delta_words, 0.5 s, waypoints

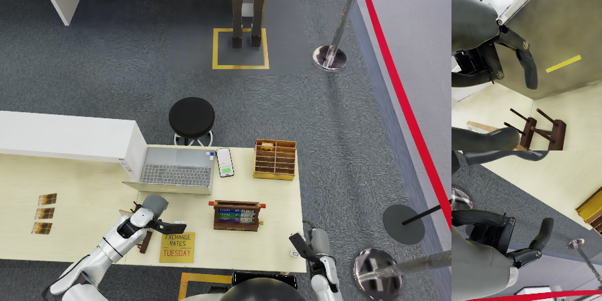R 293 1189 281, -51 60 62, 71 -11 69, 60, tips 75 74 133, 73 138 146, 46 91 76, 21 106 83, 1 113 79. L -266 1189 343, -16 99 3, -24 -1 -97, 40, tips 60 -102 108, 58 -144 126, 32 -104 59, 13 -114 66, -8 -116 61. Camera 1385, 0 88 47, 100 0 0

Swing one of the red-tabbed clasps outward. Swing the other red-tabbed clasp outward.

R left 21 up 8 away 15 tipnear 2 ccw 6 tipright 2 close 11t498507497i498496500 L right 30 up 7 away 6 tipaway 1 tipright 8 close 7t499497497i499503499
